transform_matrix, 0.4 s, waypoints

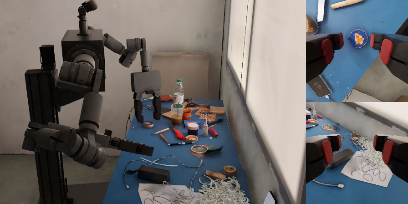R 238 -419 176, 94 5 -32, 16 -93 34, 106. L 337 212 47, 4 -15 -99, -96 -29 1, 94. Camera 76 -1767 884, 13 93 -34, 99 -14 0
right matrix: 0.286 0.161 0.945 0.238 0.373 -0.927 0.045 -0.419 0.883 0.339 -0.325 0.176; gripper: 0.106
left matrix: 0.283 -0.958 0.036 0.337 -0.946 -0.285 -0.153 0.212 0.157 0.010 -0.988 0.047; gripper: 0.094

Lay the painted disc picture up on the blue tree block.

left matrix: 0.274 -0.961 0.044 0.337 -0.948 -0.278 -0.156 0.212 0.162 0.001 -0.987 0.024
